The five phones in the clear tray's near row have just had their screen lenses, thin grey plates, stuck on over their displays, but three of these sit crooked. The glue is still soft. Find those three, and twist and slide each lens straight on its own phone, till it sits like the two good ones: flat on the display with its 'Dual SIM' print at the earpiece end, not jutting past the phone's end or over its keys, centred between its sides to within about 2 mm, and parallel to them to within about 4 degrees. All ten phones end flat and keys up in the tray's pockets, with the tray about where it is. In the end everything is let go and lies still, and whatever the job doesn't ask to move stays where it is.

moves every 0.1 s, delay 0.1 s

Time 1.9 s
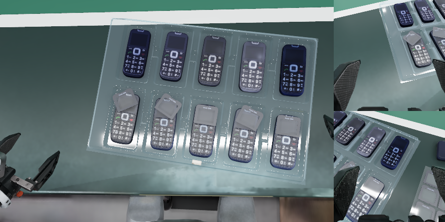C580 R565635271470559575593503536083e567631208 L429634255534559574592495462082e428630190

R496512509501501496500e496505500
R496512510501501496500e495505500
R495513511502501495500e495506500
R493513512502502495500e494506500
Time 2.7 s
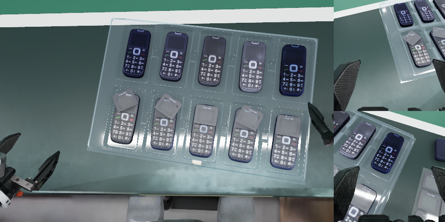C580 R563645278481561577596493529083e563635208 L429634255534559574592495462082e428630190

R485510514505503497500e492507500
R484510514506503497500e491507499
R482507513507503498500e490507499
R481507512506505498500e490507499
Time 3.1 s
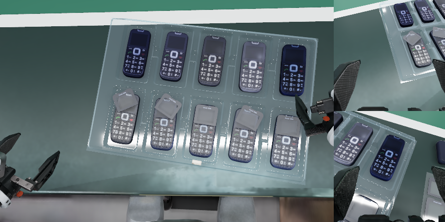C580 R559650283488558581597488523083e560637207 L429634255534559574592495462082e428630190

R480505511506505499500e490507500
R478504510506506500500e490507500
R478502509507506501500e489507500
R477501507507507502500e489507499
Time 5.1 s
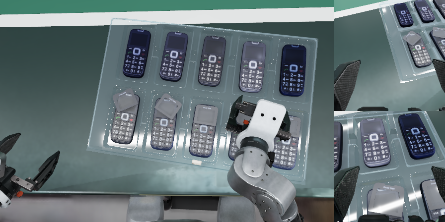C580 R535659277530557577594497466083e543646205 L429634255534559574592495462082e428630190

R486500487496504505500e492502500
R487499489497503504500e493501500
R488498491498502504500e494501500
R489498492498502503500e495501500
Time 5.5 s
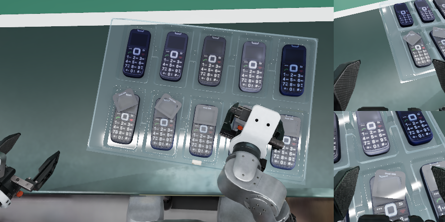C580 R533660273533562571591497460083e541646205 L429634255534559574592495462082e428630190

R490498494499501503500e495501500
R491497496e497501500
R492497499501499503500e497500500
R493497499
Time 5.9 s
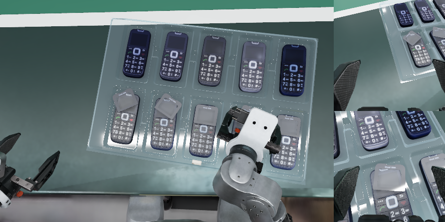C580 R532661271535563569590497457083e540646205 L429634255534559574592495462082e428630190

R494497500
R493497500
R493496500
R495497500
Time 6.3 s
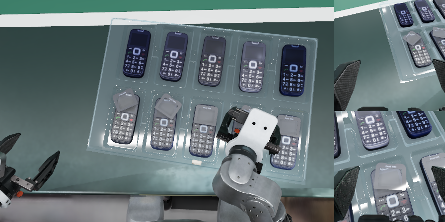C580 R532661271534564569590498457083e539646205 L429634255534559574592495462082e428630190

R497498500
hold
hold
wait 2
R500510499499503500476
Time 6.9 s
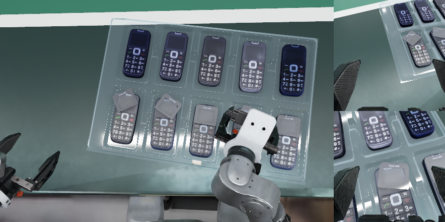C580 R531660271533563570591499458083e539646205 L429634255534559574592495462082e428630190

R500518499498505501476
R501522498497506500485
R502519499498505499500e487500491
R502514499499504499500e486500491
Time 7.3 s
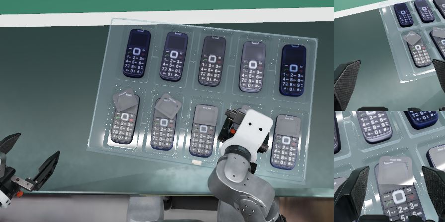C580 R530665270534566567589500454060e538646203 L429634255534559574592495462082e428630190

R504511500500503498500
R505509501500501497500
R503509501
R503508501
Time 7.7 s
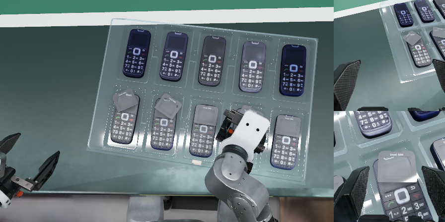C580 R530669270536566566588501452060e535646201 L429634255534559574592495462082e428630190

R504507501
R503506500
R503507500e496499496
R503507499e495499495
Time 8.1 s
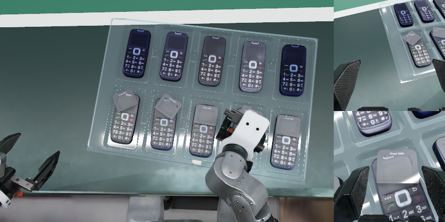C580 R530671270536566566588501452059e535646201 L429634255534559574592495462082e428630190

R503504499
R503502500
hold
R501501499
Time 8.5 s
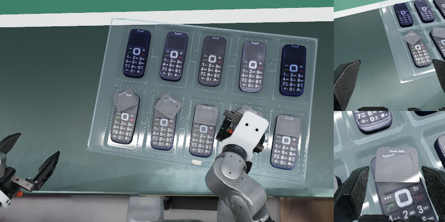C580 R530672270536566566588501452059e534646200 L429634255534559574592495462082e428630190

R501501500
hold
hold
hold
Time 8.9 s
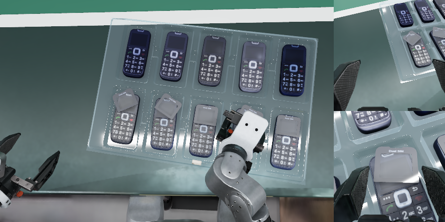C580 R530672270537566566588499452059e534646200 L429634255534559574592495462082e428630190

hold
R500500500500500500484
R500500500500500500484
R500500500500500500489
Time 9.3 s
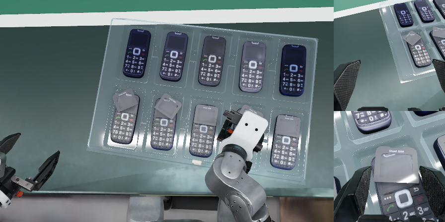C580 R530672270536566566588499452051e534646200 L429634255534559574592495462082e428630190

hold
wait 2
R501498499500500500506
R501495499
R500495499
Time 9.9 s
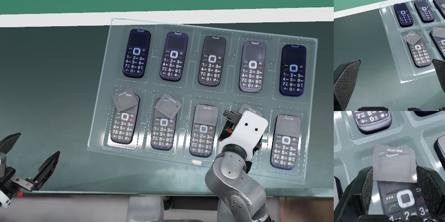C580 R530672270537566566588499452048e534646200 L429634255534559574592495462082e428630190

R499496500
R498498501
R498499501
R498499501
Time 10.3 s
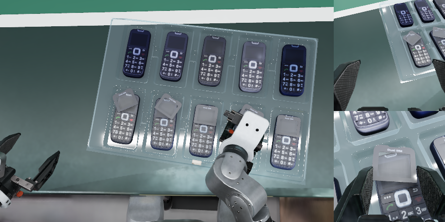C580 R531671270538566565588498452048e534646200 L429634255534559574592495462082e428630190

R498498501
R499499501
hold
hold
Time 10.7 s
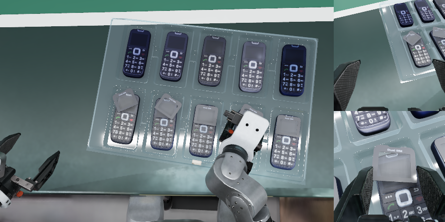C580 R530671270537566566588499452048e534646200 L429634255534559574592495462082e428630190

hold
R500500499500494500500
R500500498500488500500
R500500496499484500500
R500500495499484500500
R500501495499484500500
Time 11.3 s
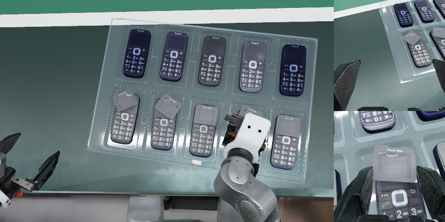C580 R530671270528566570593499464048e539645198 L429634255534559574592495462082e428630190

R500502495500484500500
R500503497500489501500
R500503498500495501500
R501502500
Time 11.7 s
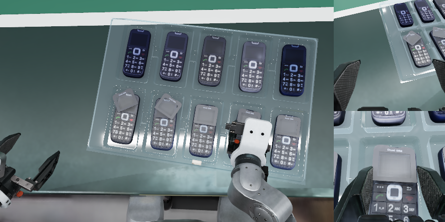C580 R530672269515566574598499480048e546643196 L429634255534559574592495462082e428630190

R503502499
R504502498
R504502498
R504502499
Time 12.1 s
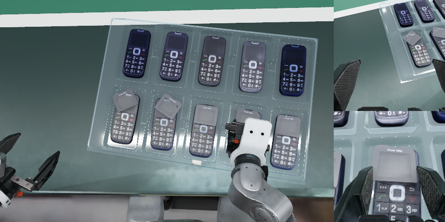C580 R529672269514566574598501481048e546643196 L429634255534559574592495462082e428630190

R503501500
R502501500
hold
hold
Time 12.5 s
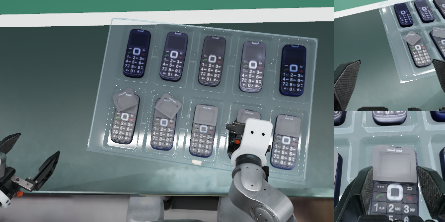C580 R530672268514566574598500481048e546643196 L429634255534559574592495462082e428630190

R501500500
R501499500
R501498499
R501498499500501499500
R500499499
R499501500
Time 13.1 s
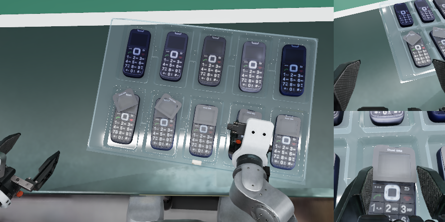C580 R531672268516566573598499480048e546643196 L429634255534559574592495462082e428630190

hold
hold
hold
hold
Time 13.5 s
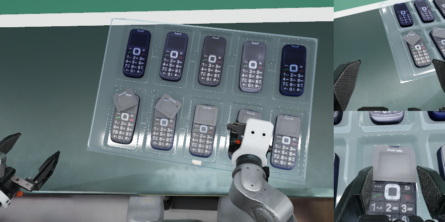C580 R531672268516566573598499480048e546643196 L429634255534559574592495462082e428630190

R500500500500500500514
R500500500500500500513
R500500500500500500509
hold
